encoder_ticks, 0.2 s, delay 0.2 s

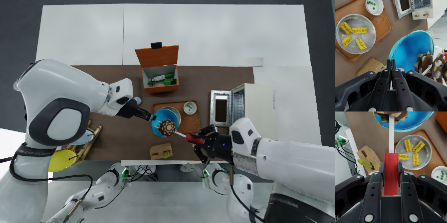R joints 73 -38 -33 -118 3 111 -22, 363 -117 444, 4 54 -84, 91 -36 -19, 22. L joints 13 -1 -43 -91 -38 92 2, 452 47 413, -23 -58 -78, -34 -70 63, 3. Camera 435 -17 874, 9 0 -100, 0 -100 0
2881,1620,1670,705,2079,3307,1795,22,2197,2039,1557,1015,1612,3093,2071,3

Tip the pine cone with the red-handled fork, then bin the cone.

2978,1664,1511,778,2249,3201,1753,0,2205,2033,1549,1009,1607,3097,2074,0
